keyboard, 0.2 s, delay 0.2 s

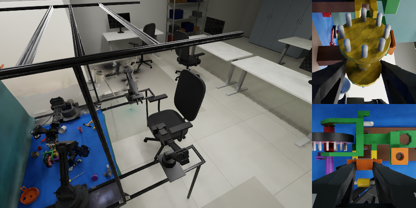R -797 964 706, -46 88 -14, -32 -2 95, 17. L -765 1085 745, -98 -6 20, 6 -100 0, 37. Camera 1182, 0 63 77, 100 0 0

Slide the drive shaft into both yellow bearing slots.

R> x17 L> a3 x37
